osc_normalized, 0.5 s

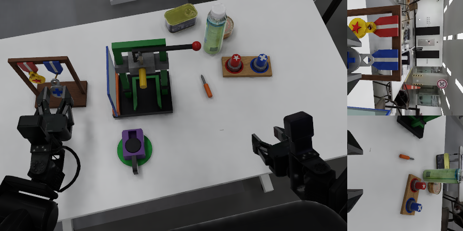R 376 -235 117, 75 13 -64, 17 -98 0, 52. L 564 260 139, 99 -11 -8, -11 -99 0, 39. Camera 136 32 900, 39 -6 -92, -16 -99 0

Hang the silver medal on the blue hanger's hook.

[0.000, 0.000, 0.000, 0.000, 0.000, 0.000, 0.02, 0.001, -0.001, -0.003, 0.000, 0.000, 0.000, 1.00]
